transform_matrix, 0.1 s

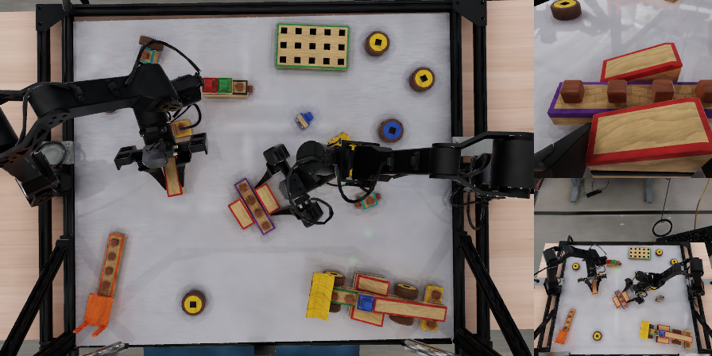R -42 -11 27, -43 76 -48, 87 49 0, 63. L -5 186 56, -85 -14 -50, 17 -99 -1, 31. Camera 0 -11 858, 0 0 -100, -1 -100 0
right matrix: -0.241 0.870 -0.430 -0.042 0.418 0.492 0.763 -0.011 0.876 0.004 -0.482 0.027; gripper: 0.063
left matrix: 0.495 0.167 -0.853 -0.005 0.090 -0.986 -0.141 0.186 -0.865 -0.007 -0.503 0.056; gripper: 0.031

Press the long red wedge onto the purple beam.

right matrix: -0.243 0.866 -0.437 -0.042 0.413 0.500 0.761 -0.011 0.878 0.004 -0.479 0.018; gripper: 0.022
left matrix: 0.495 0.167 -0.853 -0.004 0.090 -0.986 -0.141 0.186 -0.864 -0.007 -0.503 0.056; gripper: 0.000
